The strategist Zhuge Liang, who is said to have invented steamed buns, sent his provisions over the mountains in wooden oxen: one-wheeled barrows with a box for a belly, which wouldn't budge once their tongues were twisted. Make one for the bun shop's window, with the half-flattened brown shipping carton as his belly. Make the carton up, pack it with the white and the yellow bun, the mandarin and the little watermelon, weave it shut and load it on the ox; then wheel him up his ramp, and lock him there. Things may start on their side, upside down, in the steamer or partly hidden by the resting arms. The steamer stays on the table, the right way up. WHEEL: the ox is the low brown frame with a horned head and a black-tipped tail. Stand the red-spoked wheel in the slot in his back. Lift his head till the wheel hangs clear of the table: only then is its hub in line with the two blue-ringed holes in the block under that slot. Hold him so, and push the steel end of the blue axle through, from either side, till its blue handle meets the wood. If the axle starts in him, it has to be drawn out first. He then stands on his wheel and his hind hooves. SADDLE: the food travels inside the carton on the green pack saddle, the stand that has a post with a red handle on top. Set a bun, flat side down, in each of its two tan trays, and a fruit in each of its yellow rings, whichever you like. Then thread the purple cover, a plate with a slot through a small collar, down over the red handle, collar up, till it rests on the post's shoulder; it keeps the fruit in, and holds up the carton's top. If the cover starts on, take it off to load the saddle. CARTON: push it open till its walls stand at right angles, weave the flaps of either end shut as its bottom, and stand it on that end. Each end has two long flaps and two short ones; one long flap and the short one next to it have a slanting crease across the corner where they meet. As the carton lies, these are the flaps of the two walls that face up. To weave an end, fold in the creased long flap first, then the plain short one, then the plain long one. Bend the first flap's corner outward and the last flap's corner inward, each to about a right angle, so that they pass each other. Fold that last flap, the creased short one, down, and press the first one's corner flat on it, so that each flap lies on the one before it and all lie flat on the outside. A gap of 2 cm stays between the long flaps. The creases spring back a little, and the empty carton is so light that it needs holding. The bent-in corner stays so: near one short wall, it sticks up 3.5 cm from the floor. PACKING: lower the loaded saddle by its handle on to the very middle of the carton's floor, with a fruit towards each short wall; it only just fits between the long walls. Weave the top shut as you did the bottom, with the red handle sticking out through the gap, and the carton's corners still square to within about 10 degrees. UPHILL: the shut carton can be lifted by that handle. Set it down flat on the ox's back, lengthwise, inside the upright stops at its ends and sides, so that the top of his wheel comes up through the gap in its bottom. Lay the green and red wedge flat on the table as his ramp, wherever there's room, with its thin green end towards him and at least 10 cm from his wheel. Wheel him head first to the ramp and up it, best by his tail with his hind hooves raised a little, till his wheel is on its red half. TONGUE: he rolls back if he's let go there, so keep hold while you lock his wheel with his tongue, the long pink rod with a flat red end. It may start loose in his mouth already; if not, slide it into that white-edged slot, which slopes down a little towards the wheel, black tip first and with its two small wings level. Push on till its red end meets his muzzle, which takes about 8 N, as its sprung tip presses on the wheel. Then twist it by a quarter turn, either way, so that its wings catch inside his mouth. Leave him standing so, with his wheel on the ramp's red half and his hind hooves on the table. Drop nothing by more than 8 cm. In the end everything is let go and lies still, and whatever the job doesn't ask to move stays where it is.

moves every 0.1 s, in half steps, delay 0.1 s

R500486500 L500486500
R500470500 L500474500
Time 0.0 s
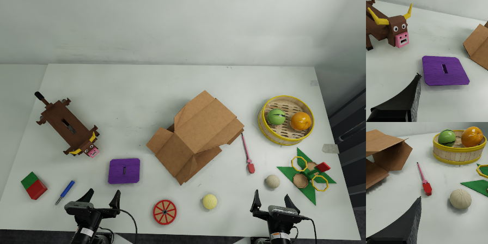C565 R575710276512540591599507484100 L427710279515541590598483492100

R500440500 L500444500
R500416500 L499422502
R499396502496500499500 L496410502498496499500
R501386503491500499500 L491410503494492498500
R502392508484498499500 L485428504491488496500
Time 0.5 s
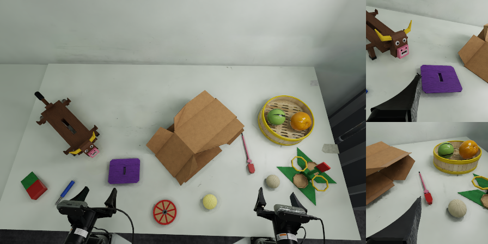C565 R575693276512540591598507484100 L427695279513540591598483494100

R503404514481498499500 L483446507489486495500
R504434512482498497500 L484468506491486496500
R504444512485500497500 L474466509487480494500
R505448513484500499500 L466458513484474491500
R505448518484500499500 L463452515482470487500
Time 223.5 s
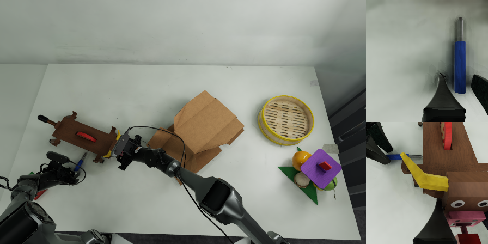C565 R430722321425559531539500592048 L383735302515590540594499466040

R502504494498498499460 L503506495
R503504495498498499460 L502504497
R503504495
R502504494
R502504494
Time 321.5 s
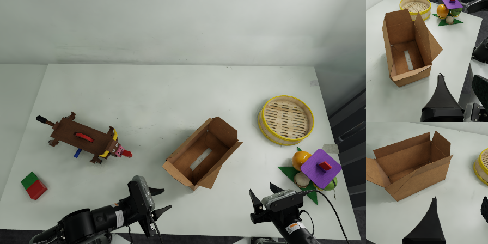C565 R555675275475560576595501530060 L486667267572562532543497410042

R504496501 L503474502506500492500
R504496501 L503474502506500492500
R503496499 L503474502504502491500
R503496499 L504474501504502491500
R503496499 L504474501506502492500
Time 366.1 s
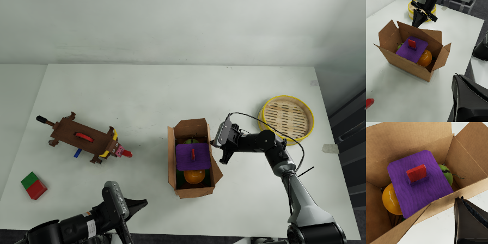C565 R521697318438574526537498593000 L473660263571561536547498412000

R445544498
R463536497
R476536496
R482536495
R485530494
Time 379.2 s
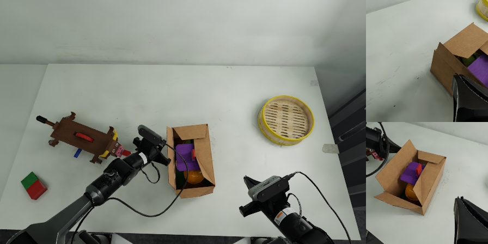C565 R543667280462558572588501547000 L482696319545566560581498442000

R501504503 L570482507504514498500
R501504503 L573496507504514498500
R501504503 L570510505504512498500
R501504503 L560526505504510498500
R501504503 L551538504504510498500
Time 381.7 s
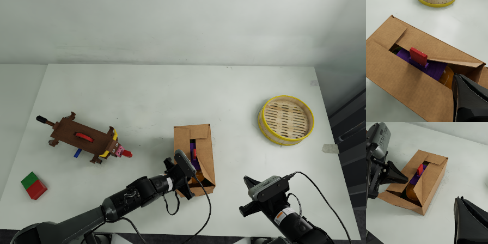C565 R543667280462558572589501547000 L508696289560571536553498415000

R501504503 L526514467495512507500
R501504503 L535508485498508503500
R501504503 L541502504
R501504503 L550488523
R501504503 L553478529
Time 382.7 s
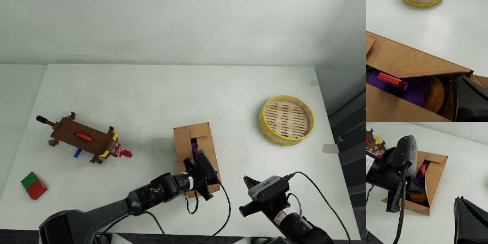C565 R543667280462558572589501547000 L522698291559574531549498413000

R501504503 L504486505
R501504503 L494480501
R501504503 L490476498
R501504503 L485474494
R501504503 L486474495
R501504503 L485478494
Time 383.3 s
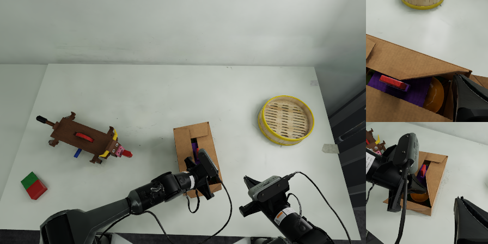C565 R543667280462558572589501547000 L522696291560574531549498413000

R501504503 L481480492
L480480491
R501502503 L480480491
L481482492
L486486495
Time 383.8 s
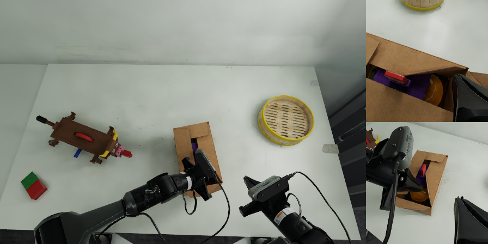C565 R543668280462559571589501547000 L520694290560573532549498413000

L489488495
L491490496
L492490497
L492490497
L492490497
L492490497
L492490497
L494492498
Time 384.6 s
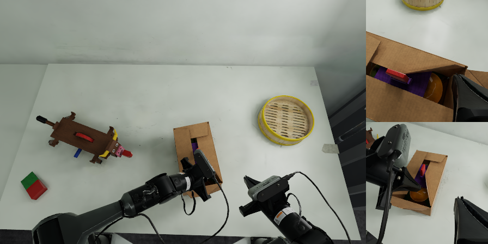C565 R543668281462558572589501546000 L519693289560574531549498413000

L496494499
hold
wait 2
L509504501
L519510501500502500500
L534514514
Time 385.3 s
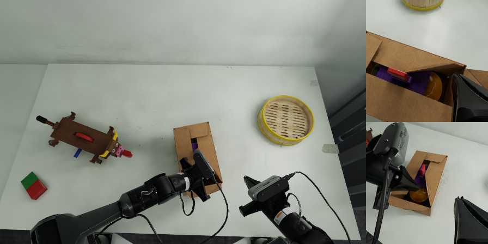C565 R543668281462558572589501546000 L519693289560574531549498413000

L547516527
L542510524
L536504525501498498500
L535502527
L527500524
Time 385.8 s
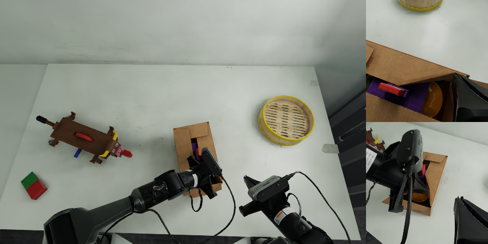C565 R543668281462558572589501546000 L526695292559574530548498412000

L517500517
L508500513
L497494505
L488488499
L480482494
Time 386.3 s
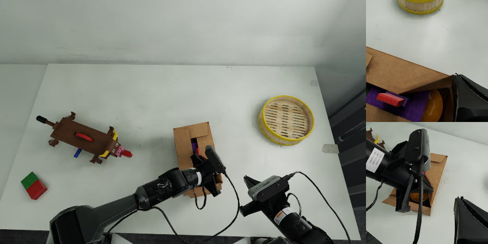C565 R543668281462558572589501546000 L527695293560574531548498412000

L472476491
L480484494
L488494499
L496500502
L496502502
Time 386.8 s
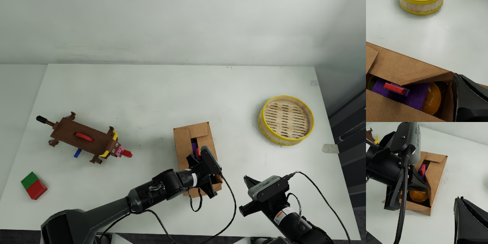C565 R543668281462558572589501546000 L524691291560574531548497413000

L498502503
hold
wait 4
R493512495500496500500 L488496496501498498500
R490522490500492500500 L477490491
R478542480500484500500 L460476484503498495500
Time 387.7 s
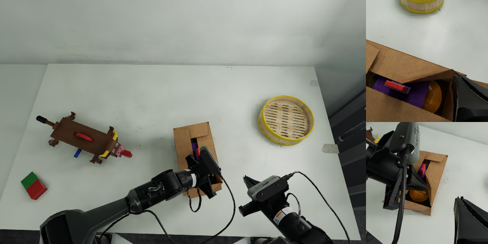C565 R542670281462559571588501547000 L522692290559574531549497413000

R467554470500478500500 L450466477505500493500
R460558463500472500500 L439460472504498491500
R460558463502472501500 L434456472505498489500
R465550466502476501500 L439460475504498491500
R471542472503478502500 L439460475506498492500
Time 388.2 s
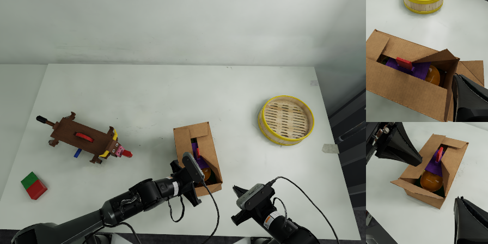C565 R535684274452562562579501561000 L510684284563570534549497413000

R474534475502482504500 L436462473506498492500
R478530480503484502500 L434464472505498493500
R480526486503488502500 L434464472502498494500
R483526496503492502500 L433464471502498494500
R486522503 L436468473503498495500
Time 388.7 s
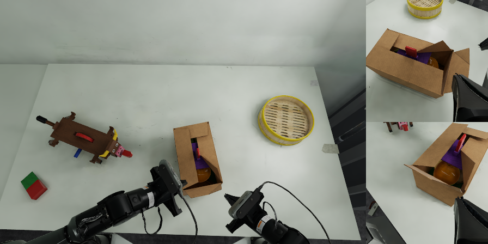C565 R531692271446562557573500569000 L496675278566565537550498414000

R485520511 L436468473503498495500
R482518519501502503500 L438468474502498494500
R481502535502506501500 L447474478
R480486547501510503500 L459480482502500497500
R483476559502512501500 L479492488
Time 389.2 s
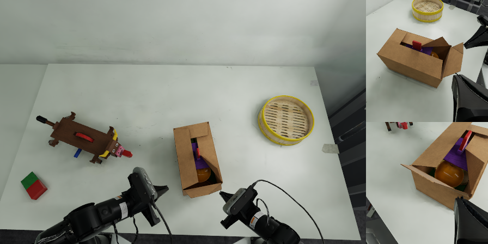C565 R528696275447563557574501568000 L484669273568561539551498414000

R484468569503514502500 L490498493
R485474570505514503500
R483482566504512505500
R477496550505506503500
R471504536505500503500
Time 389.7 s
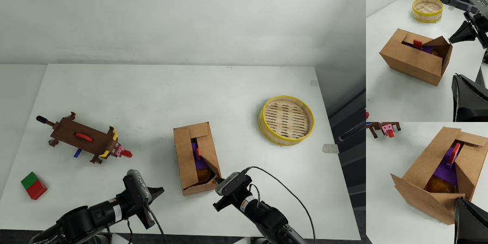C565 R525695287452563561579501562000 L483668272569561540551498414000

R467508516504494505500
R466508503505490503500
R475506497503492502500
R488504496
R502494497
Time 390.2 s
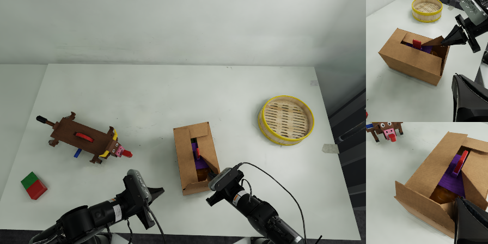C565 R520696290449560561577501564000 L483668272569561539551498414000

R510490492
R513488492
R512490494
R511484495
R511476498
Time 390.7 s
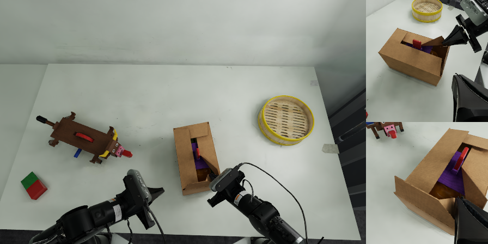C565 R521697288449563559576501565000 L483668272569561539551498414000

R512472496
R511470498
R508472498
R506478499
R503480499
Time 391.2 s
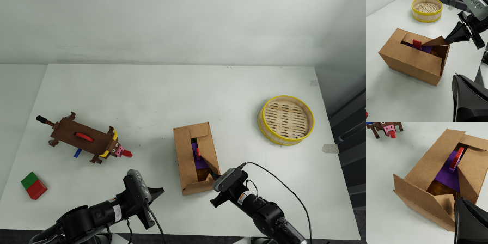C565 R523695288449563559576501565000 L483668272569561539551498414000

R500482500
R500482500
R500482500
R500482500
R500482500
R500482500
R500486500
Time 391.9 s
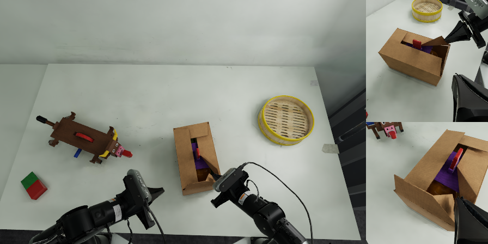C565 R523694288449562559576501565000 L483668272569561539551498414000

R500490500
R500490500
R500488500
R500490500
R500490500
R500490500
R500490500
R500490500
R500492500
R502494501
hold
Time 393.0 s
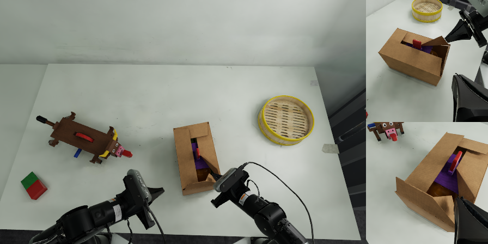C565 R523693288449562560576501565000 L483668272569561539551498414000

hold
hold
hold
R500496493504496498500
R501492488505494496500
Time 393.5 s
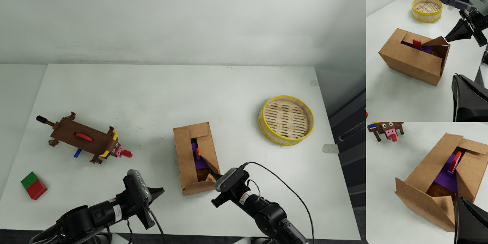C565 R523692288448561560576501565000 L483668272569561539551498414000

R503486475510486492500
R504484466515480489500
R505478455522472486500
R506478446524470483500
R499486446526466479500
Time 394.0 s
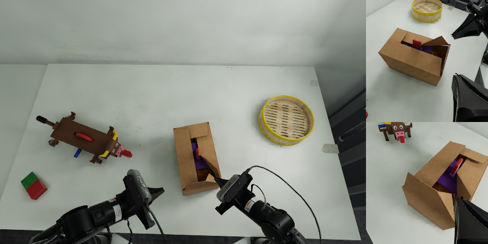C565 R524686282443556560567489573000 L483668272569561539551498414000

R495496451528466478500
R483506464528466478500
R473514472528466478500
R458526488529466479500
R447530500530466482500
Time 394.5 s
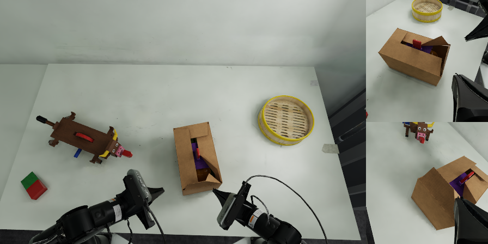C565 R520684274436552557545466582000 L483668272569561539551498414000

R438536508530468482500
R437540510527470482500
R444536510521476488500
R453532511518480488500
R467528523513488492500
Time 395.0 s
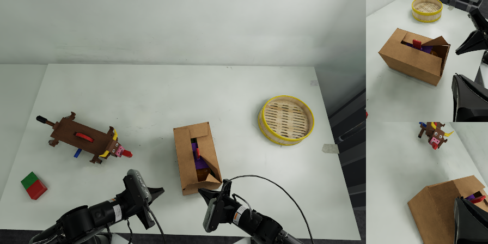C565 R509689277431549553525447581000 L483668272569561539551498414000

R474526533506498495500
R482524541501504498500
R487520547500508500500
R487522550501508503500
R489528551501508503500
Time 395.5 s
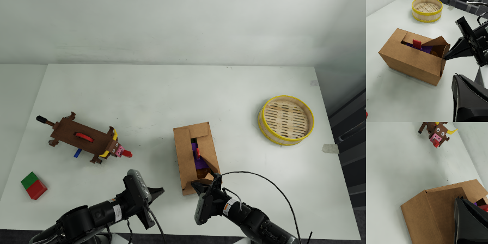C565 R505694283434550556525444579000 L483668272569561539551498414000

R488544545501508503500
R490556539
R493558524
R498562510
R500548500494502498500
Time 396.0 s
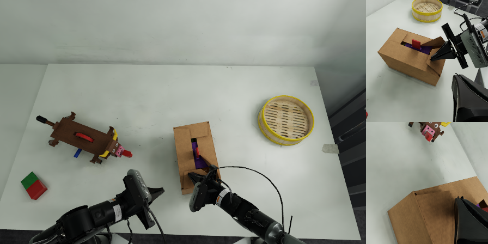C565 R503700291435547559528443577000 L483668272569561539551498414000

R503536495492502497500
R507516490493500495500
R509502487495500494500
R516486487493502495500
R521470488494502498500
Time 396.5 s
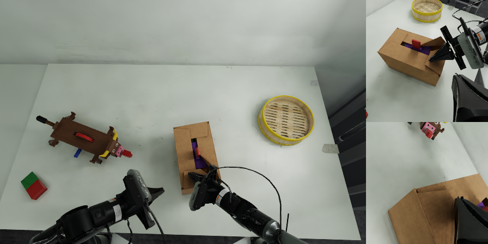C565 R504701291436549560529444577000 L483668272569561539551498414000

R533462491495508504500
R548464494493514507500
R548476494493516507500
R543486494493514507500
R543490491494512505500
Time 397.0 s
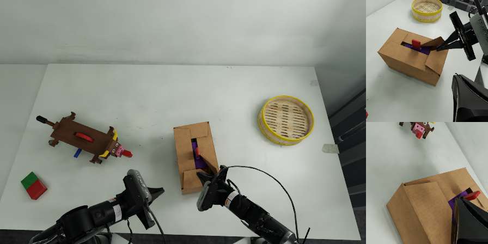C565 R512692290439547564539447576000 L483668272569561539551498414000

R547494489491512506500
R561492482489516509500
R571490474486520513500
R554498479489514509500
R544504472489510509500
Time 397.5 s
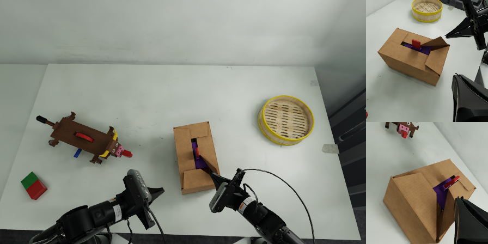C565 R523687287444545570552453571000 L483668272569561539551498414000

R539504469489508509500
R540504467489508509500
R527508475491506506500
R519512476494502505500
R516512477494502505500
